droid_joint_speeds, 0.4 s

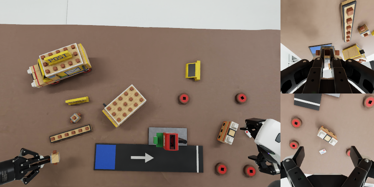R joints -18 -34 21 -133 12 101 -103, 385 -343 291, 1 0 -100, 98 20 1, 87. L joints 13 -37 7 -170 -45 116 -39, 299 369 113, 16 -68 -72, 98 3 19, 13. Camera 450 10 878, 15 -2 -99, 0 -100 2

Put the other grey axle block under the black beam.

[0.00, 0.00, 0.00, 0.00, 0.00, 0.00, 0.00, 0.00, -0.07, -0.21, -0.62, 0.01, 0.01, 0.33, -0.21, 1.00]
